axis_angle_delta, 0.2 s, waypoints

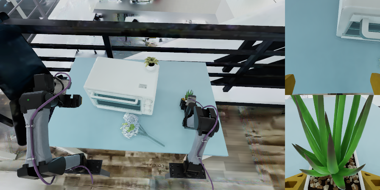R 475 -365 30, 94 -16 -32, -16 -99 0, 50. L 277 348 324, 51 -1 -86, -2 -100 0, 89. Camera -83 -32 979, 53 1 -85, 4 -100 1

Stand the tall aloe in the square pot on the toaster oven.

right position: 0.0 0.0 1.1; rotation: -0.12 -0.99 -0.04 0.5; gripper: 4.5
left position: 0.0 0.0 0.0; rotation: 0.13 0.83 -0.54 0.1; gripper: 9.0
